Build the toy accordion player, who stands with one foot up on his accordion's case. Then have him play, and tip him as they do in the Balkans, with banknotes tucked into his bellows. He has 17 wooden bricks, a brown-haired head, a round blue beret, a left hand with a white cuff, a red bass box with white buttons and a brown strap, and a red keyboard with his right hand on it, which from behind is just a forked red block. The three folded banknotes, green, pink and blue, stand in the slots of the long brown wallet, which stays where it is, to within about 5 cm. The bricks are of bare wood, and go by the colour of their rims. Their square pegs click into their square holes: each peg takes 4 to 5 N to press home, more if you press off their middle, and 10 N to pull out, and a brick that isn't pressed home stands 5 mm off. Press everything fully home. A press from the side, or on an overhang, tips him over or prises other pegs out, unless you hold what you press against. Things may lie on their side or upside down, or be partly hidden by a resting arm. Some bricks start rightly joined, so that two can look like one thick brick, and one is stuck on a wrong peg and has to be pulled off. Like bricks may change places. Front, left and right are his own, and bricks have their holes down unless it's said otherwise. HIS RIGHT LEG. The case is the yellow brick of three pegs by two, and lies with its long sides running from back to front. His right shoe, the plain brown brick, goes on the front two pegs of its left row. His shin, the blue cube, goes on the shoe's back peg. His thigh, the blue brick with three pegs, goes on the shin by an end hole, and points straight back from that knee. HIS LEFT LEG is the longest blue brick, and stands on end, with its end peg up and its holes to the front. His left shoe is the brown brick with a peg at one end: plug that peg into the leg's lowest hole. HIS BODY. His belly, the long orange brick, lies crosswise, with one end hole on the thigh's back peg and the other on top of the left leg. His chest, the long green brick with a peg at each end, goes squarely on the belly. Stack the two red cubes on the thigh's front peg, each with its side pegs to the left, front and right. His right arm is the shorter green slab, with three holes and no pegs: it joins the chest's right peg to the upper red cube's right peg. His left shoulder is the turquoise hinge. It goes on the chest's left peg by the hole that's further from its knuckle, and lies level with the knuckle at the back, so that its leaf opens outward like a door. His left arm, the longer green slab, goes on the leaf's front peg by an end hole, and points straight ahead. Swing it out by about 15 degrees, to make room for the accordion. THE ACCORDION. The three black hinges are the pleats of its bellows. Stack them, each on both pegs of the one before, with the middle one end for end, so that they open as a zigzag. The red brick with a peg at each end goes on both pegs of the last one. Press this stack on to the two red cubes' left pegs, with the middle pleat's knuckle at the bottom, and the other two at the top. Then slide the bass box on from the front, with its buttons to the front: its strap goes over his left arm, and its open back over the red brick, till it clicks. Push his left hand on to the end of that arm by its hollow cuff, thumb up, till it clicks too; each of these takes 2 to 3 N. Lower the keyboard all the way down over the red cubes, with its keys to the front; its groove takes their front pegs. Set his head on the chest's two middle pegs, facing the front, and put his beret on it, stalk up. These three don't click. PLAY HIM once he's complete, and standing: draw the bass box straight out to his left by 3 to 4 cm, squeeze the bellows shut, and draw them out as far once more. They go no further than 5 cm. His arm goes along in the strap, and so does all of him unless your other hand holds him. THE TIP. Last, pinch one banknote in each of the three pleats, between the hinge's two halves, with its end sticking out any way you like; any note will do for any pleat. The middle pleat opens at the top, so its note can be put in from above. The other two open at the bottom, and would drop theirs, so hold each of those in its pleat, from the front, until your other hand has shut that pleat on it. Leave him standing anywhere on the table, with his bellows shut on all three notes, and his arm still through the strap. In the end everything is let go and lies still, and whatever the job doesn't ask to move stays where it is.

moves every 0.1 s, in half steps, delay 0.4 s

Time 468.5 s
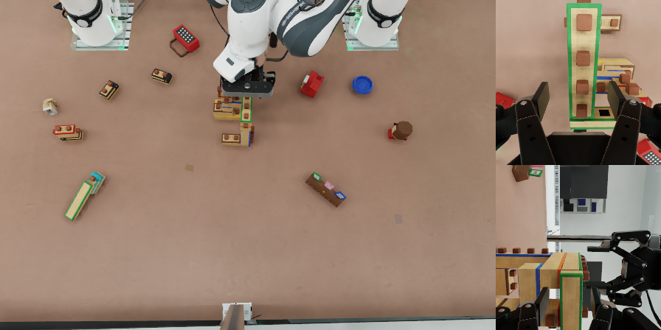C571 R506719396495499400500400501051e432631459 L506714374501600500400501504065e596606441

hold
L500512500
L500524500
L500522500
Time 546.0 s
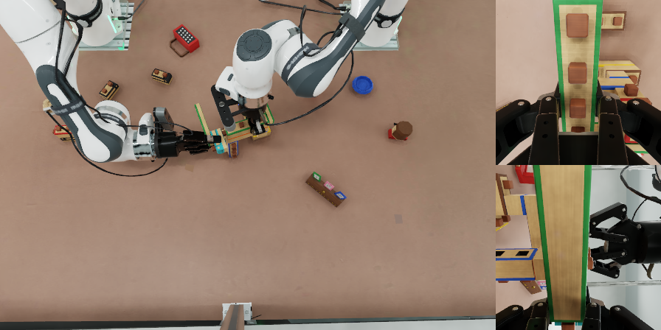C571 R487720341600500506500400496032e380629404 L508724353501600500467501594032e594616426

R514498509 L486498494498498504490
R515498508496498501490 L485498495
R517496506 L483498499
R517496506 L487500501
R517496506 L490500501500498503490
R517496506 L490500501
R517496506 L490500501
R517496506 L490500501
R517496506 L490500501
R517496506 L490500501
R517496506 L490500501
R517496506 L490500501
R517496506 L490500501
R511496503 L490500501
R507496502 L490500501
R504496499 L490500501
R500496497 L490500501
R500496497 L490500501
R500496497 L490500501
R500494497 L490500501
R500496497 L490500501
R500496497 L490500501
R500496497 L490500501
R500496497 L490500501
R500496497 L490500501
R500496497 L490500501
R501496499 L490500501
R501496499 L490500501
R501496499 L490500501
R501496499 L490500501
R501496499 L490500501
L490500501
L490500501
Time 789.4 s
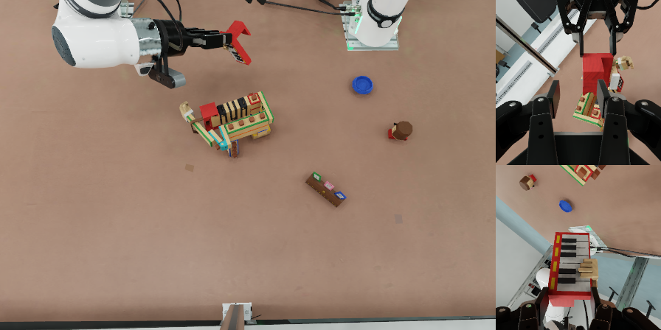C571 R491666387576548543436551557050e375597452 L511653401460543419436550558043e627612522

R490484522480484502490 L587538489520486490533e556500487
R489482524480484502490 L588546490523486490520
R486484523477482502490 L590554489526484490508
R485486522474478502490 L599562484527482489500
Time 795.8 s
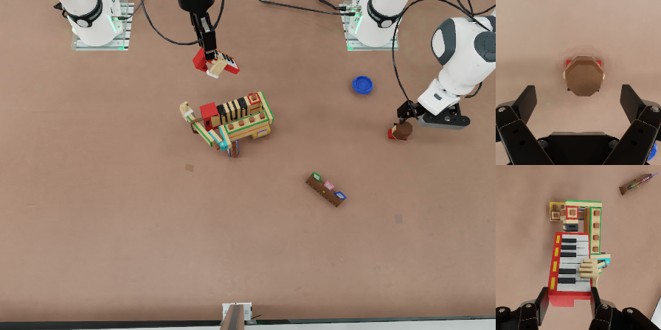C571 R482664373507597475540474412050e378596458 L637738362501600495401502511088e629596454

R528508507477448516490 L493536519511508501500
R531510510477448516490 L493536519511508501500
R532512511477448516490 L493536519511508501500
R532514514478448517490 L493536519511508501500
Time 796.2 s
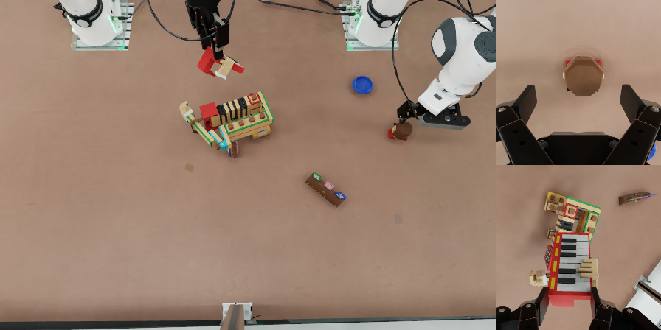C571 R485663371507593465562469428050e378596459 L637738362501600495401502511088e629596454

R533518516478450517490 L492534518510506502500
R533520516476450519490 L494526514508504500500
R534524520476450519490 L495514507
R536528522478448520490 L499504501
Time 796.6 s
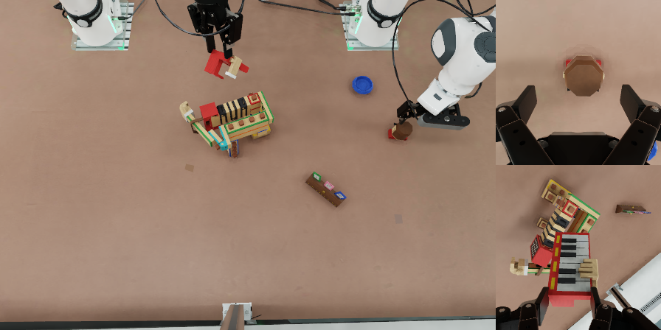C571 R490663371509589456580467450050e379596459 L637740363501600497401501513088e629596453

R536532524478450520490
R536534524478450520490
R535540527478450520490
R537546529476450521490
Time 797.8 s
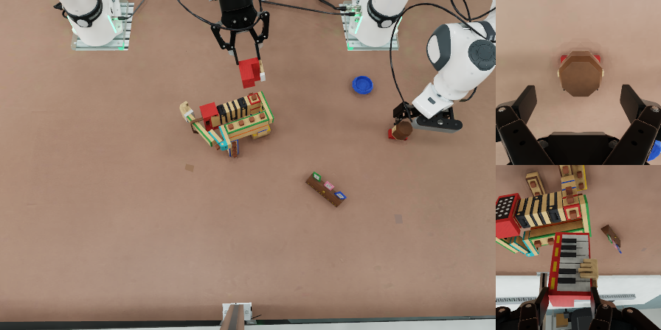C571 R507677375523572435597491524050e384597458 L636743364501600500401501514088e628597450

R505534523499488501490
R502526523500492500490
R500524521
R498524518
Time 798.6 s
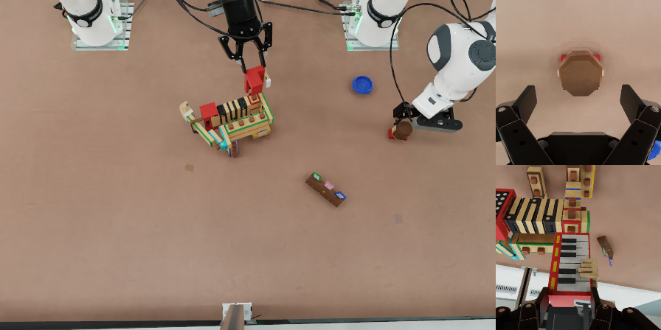C571 R510686376526570433593501536050e388599456 L636743364501600500401501514088e628597450

R496514517
R496510517
R496508517
R496508517
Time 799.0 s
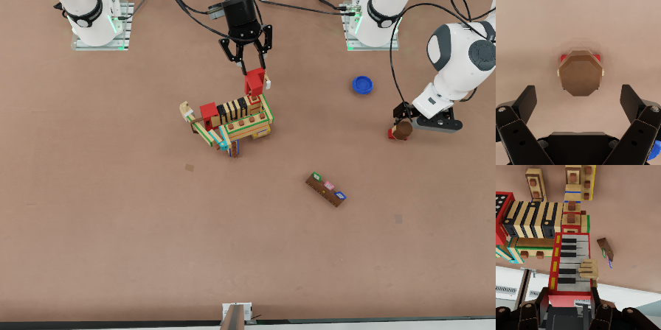C571 R510689377525570433593501536050e389599456 L636743364501600500401501514088e628597450

R496508517
R495508515
R494504511
R493500507
R494496505
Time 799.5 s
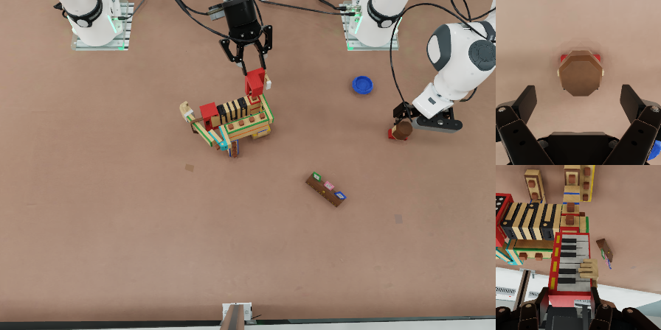C571 R510690377526570434593500537050e389599456 L636743364501600500401501514088e628597450

R496494504
R496494504
R496494504
R496494504
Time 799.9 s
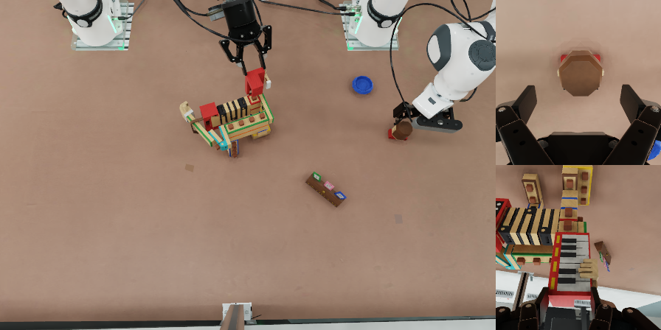C571 R510691378527570434593499537050e389599456 L636743364501600500401501514088e628597450

R496494504
R496494504
R494494503
R494494503
R494496503
R496498501
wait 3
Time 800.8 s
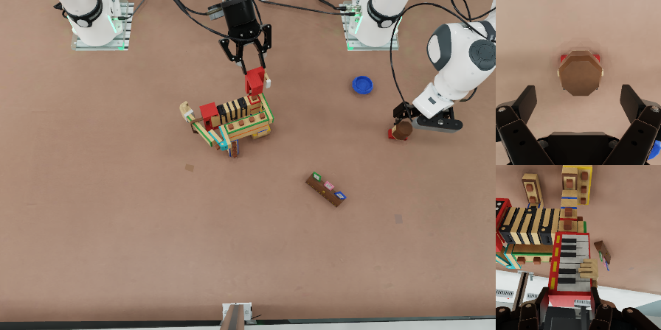C571 R510690379527570434593499537050e389599456 L636743364501600500401501514088e628597450

hold
hold
R503508500
R504512502500502500490
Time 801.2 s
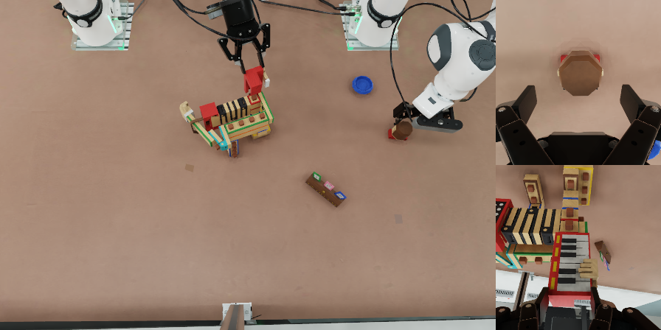C571 R509690379527570434593499537050e388599457 L636743364501600500401501514088e628597450

R506516503
R506520503501504501490
R507520502
R508520500
R509518498
R507518496
R507516493
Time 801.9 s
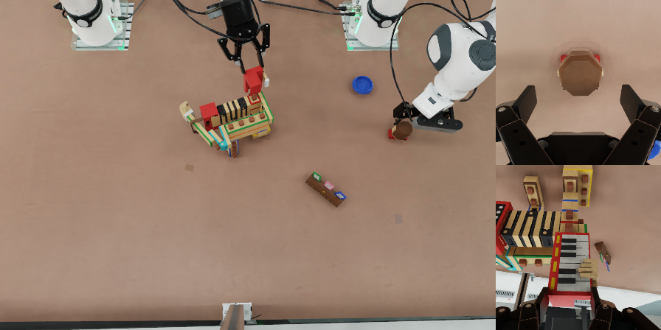C571 R509691380527570434593499537050e388599457 L636743364501600500401501514088e628597450

R507514493
R507512493
R507512493
R507510493
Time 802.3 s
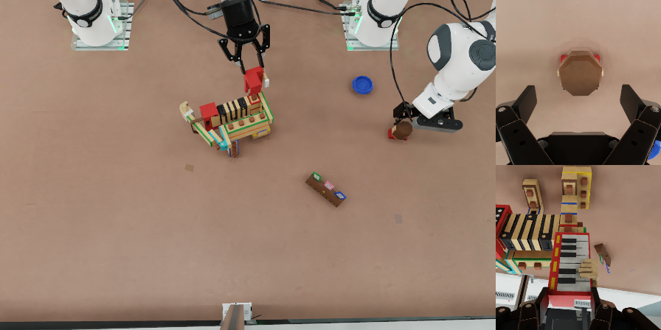C571 R509693380527571435593499537050e389599456 L636743364501600500401501514088e628597450

R507508493
R509506495
R509504495
R509504495
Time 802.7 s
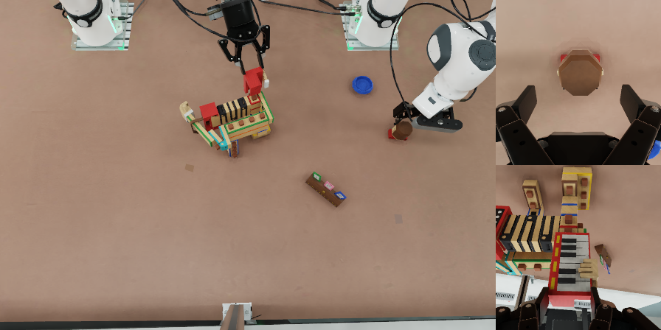C571 R509694380527571435593499537050e389599456 L636743364501600500401501514088e628597450

R509504495
R509504495
R509502495
R509500495
R509498495
R507498496
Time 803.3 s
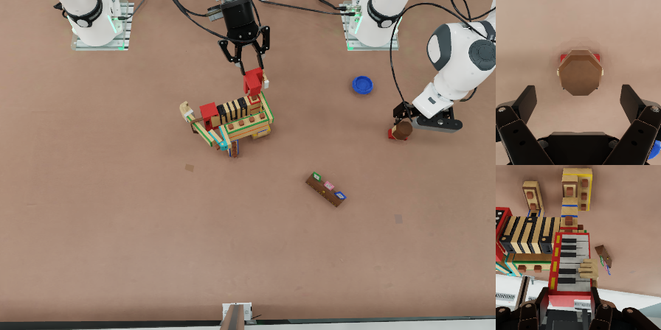C571 R509694380526571435593499536050e389599456 L636743364501600500401501514088e628597450

R507496496
R506496497
R504496496
R504496496
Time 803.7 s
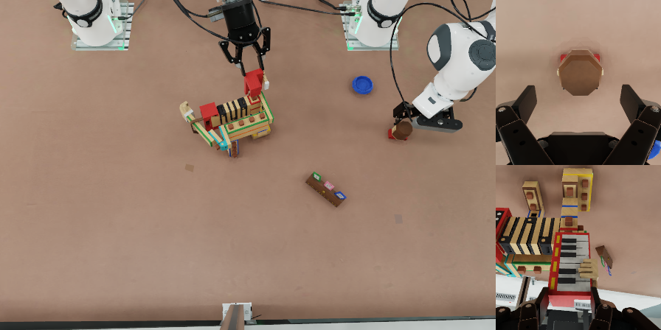C571 R509695380526571434593499536050e390600456 L636743364501600500401501514088e628597450

R504496496
R504496496
R504496496
R504498499
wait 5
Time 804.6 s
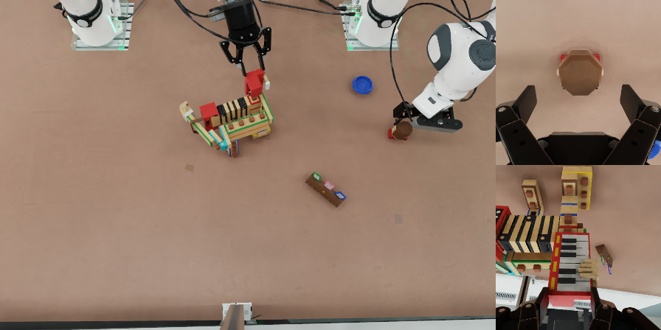C571 R510694379526571434593499536050e390600456 L636743364501600500401501514088e628597450

R501504501
R501508501
R500510500
R501514499
R501514499
R504514499501502501490
R504512499
R503510500
R501506501
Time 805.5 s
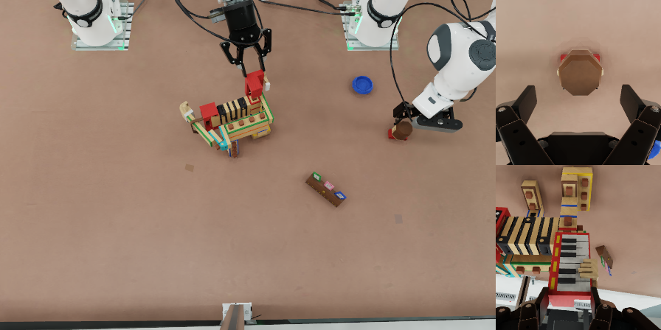C571 R510696379525571434593500536050e391600455 L636743364501600500401501514088e628597450

hold
hold
hold
hold
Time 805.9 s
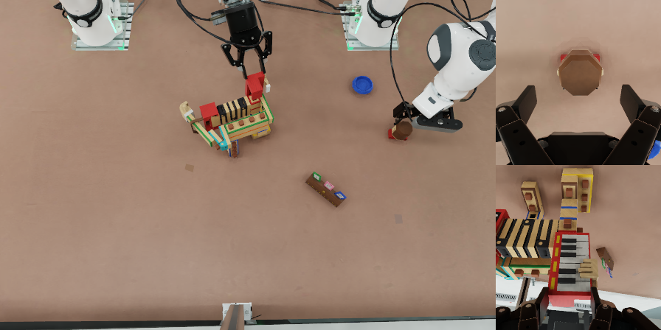C571 R511698379525571434594501535050e392601455 L636743364501600500401501514088e628597450

hold
R500508500
R501514499
R501520499
R503524497
R503526497
R503526497
R503526497
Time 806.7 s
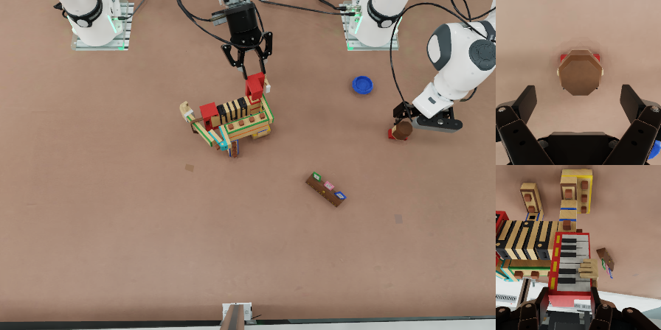C571 R510699379524571434594500535050e393601455 L636743364501600500401501514088e628597450

R503526497
R502524496
R502524496
R502520496
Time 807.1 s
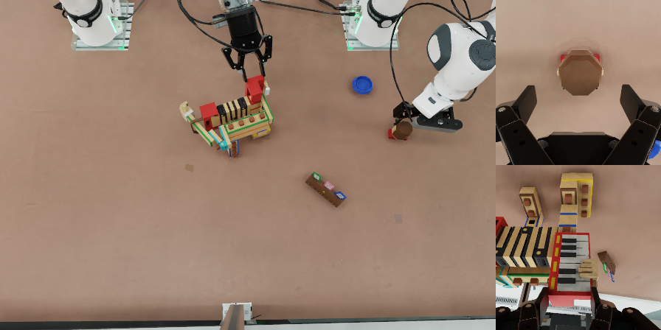C571 R510702379523571434594501534050e395602454 L636743364501600500401501514088e628597450

R502520496
R502522496
R502520496
R502516496
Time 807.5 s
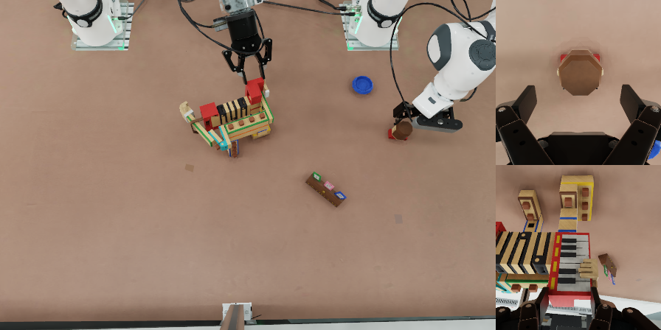C571 R511705379523571434594501534050e396602454 L636743364501600500401501514088e628597450

R502510496
R502508496
R502506496
R500506497
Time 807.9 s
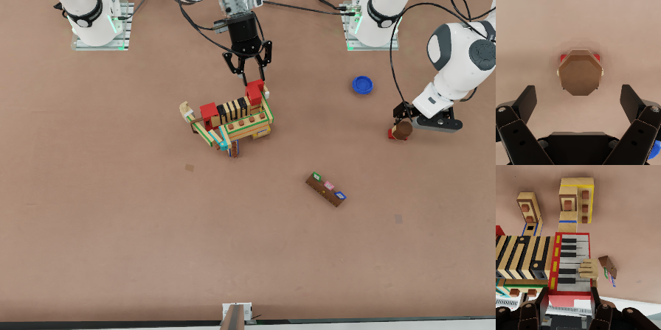C571 R511707379523571433594501534050e397603453 L636743364501600500401501514088e628597450

R500506497
R500506497
R500506497
R500506497
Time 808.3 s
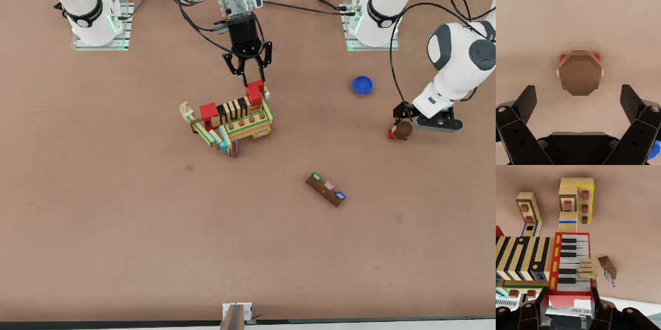C571 R511707379523571434594501534050e397603453 L636743364501600500401501514088e628597450

R500506500
R499504501
hold
hold
hold
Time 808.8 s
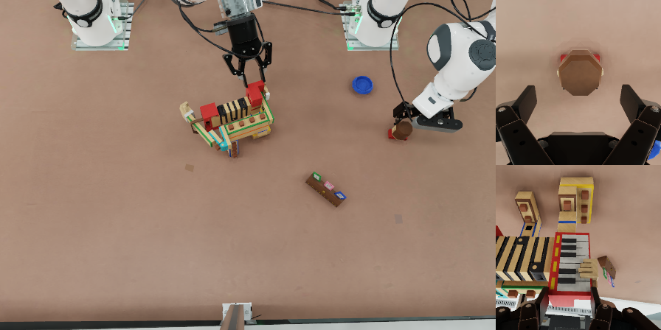C571 R511708379524571434594500535050e397603453 L636743364501600500401501514088e628597450

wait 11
R500504500
R501510499
R501516499
R501522499
R501526499
R501532499
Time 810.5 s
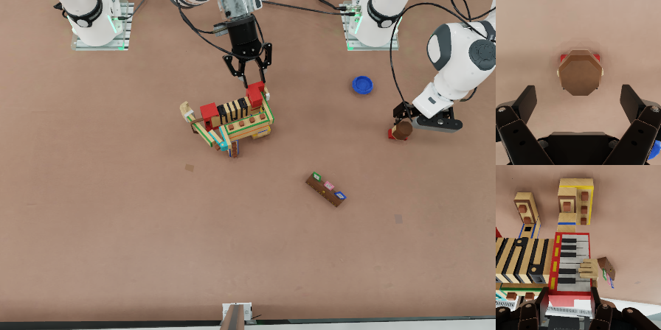C571 R511708379524571434594500535050e398603453 L636743364501600500401501514088e628597450

R500534500
R500536500503502503490
R500534500
R500530500
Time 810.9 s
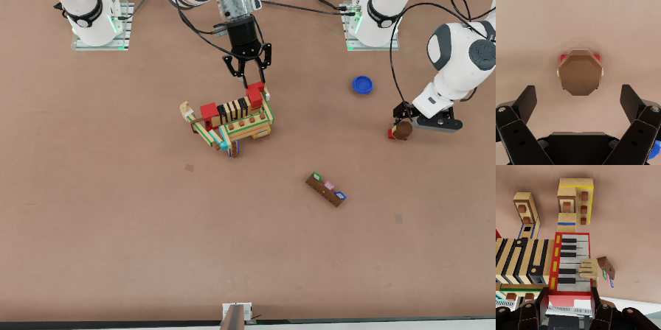C571 R511709379525571434594500535050e398603452 L636743364501600500401501514088e628597450

R501522499
R503514497
R503514497
R503514497
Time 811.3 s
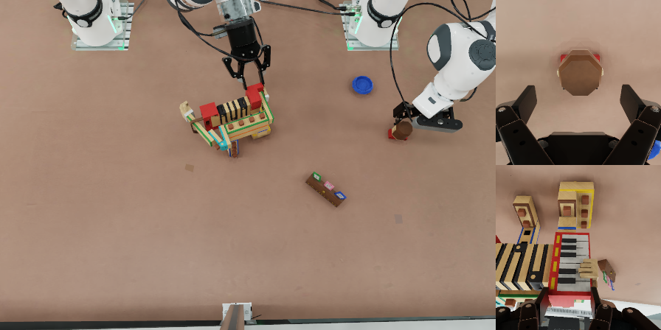C571 R510711379525571434594500535050e399604452 L636743364501600500401501514088e628597450

R503514497
R503514497
R503514497
R503514497
R503512497
R503508497
R501506499
R501508499
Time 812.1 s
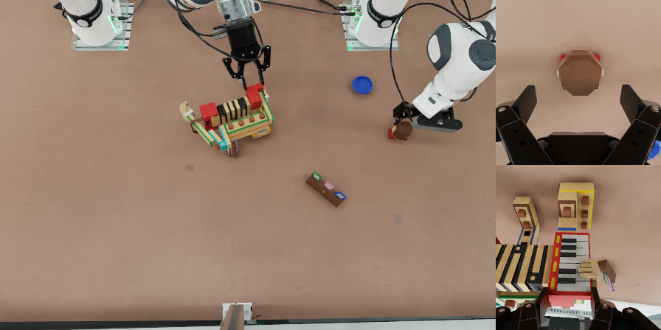C571 R510712379524571434594500535050e399604452 L636743364501600500401501514088e628597450

R501508499
R500508500
R500508500
R500508500
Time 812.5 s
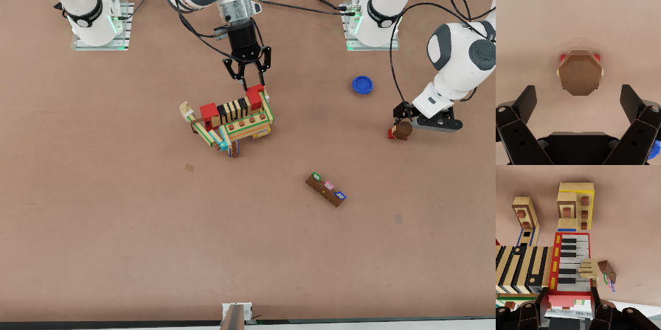C571 R511712379524571434594500534050e399604452 L636743364501600500401501514088e628597450

R500508500501500501520
R500508500501500501520
R501508501501500501520
R501506501501500501513
R504496499
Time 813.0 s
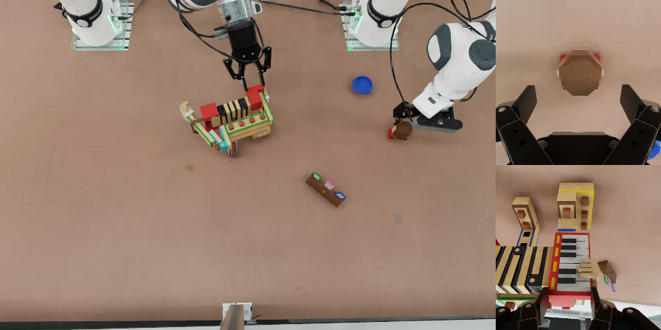C571 R511712379524571434594500534050e400604452 L636743364501600500401501514088e628597450

R504486499
R504482499
R503482500
R503482500
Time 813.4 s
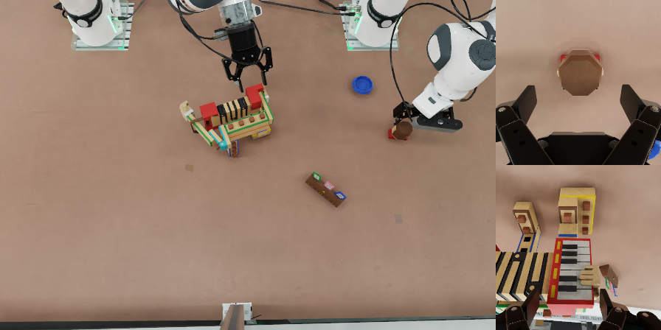C571 R510715379523572435594500533070e401605451 L636743364501600500401501514088e628597450

R501484499
R500484500
R495472513 L500518500
R490460525 L500536497
R482438543 L500552497
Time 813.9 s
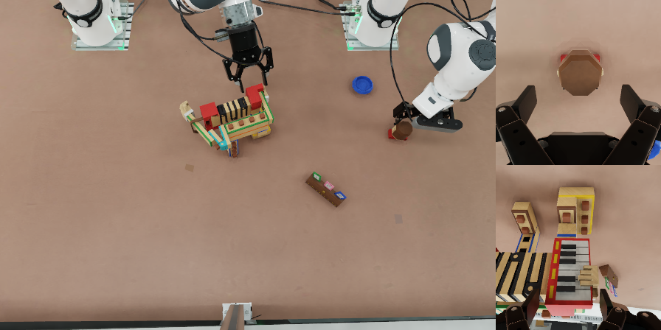C571 R511715379523572435594500533070e401605451 L636743364501600500401501514088e628597450

R473418560496498498500 L502566496
R467422556 L503562494
R450414537489498499500 L500562492
R437410514483500496500 L499558490
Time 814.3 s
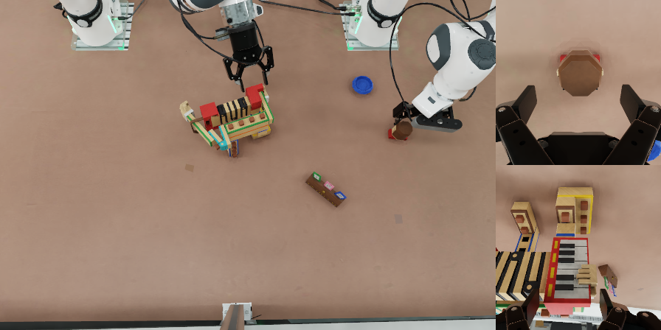C571 R512713380523573435594500534070e400604452 L636744365500600499401500514088e628597449

R436418498480500496500 L498550489
R437422476476500495500 L501544489
R442432463475500490500 L502540487
R448442455475500490500 L502536487
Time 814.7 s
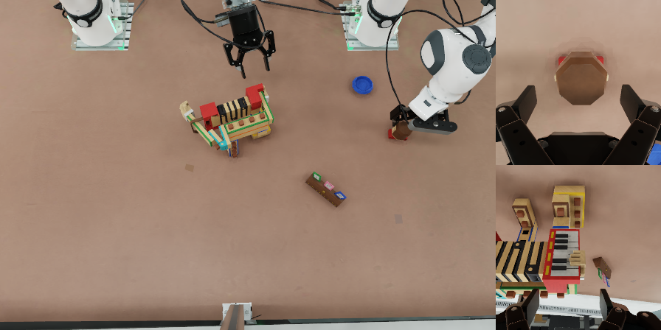C571 R511703385524570433594499534070e394601456 L636751365500600499401500514088e626599444

R456456464481500491500 L501530486
R462460473482500492500 L501526486
R467462479485500492500 L501522486
R468462483485500492500 L501518486
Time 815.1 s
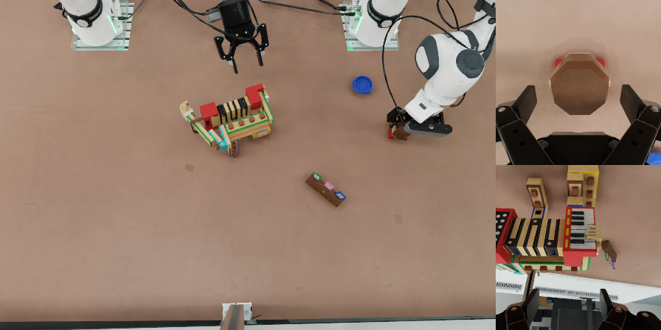C571 R505694380526562426594501534070e388599457 L636755366501600499401501514088e624600440

R470462484488500492500 L502518485
R469466490488498492500 L502518485
R471468491489498494500 L501518486
R471468491489498494500 L499518484
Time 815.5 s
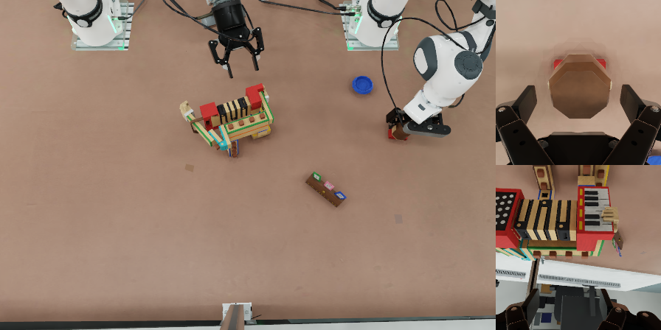C571 R503692375527557423594501533070e387598457 L636756366501600499401501514088e624601439

R471468491489500494500 L499518484
R472468493489500494500 L499518484
R473472497490498492500 L501518486
R474476502492498494500 L501518486
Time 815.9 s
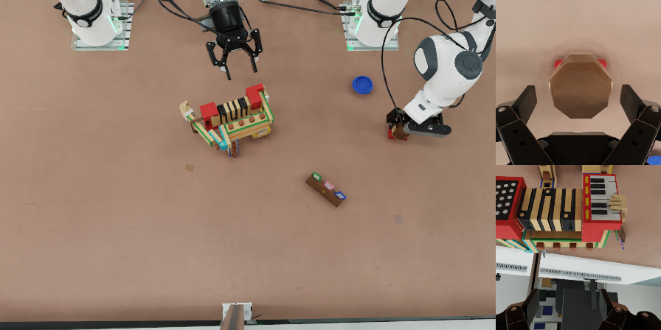C571 R502690372527555421594501533070e386598457 L636756366501600499401501514088e624601439

R477478505493498495500 L502518487
R478478506493498495500 L501516489
R478478506493498495500 L499514490
R478478506493498495500 L500512492
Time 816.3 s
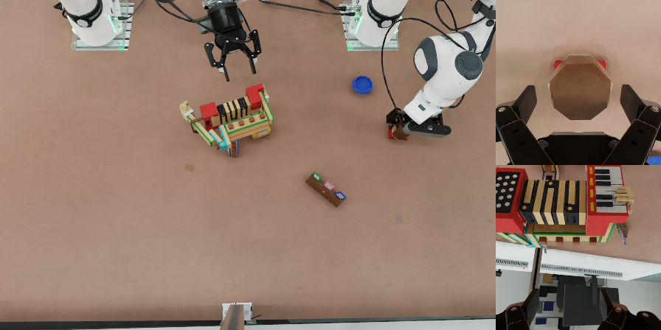C571 R501688370528552419594501533070e386598457 L636756365501600499401501514088e624601439

R478478506496498496500 L500512492
R478478506496498496500 L500512492
R478478506496498496500 L500512492
R478478506496498496500 L500512492
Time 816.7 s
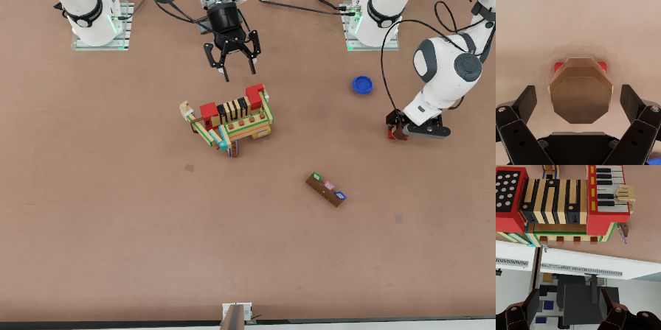C571 R501689370528552419594501533070e385598457 L636757365501600500401501514088e624601438

R480480508496498496500 L500512492
R480480508496498496500 L500510492
R480482508496498496500 L502508493
R484484506 L502504496
R486488505
R488488505
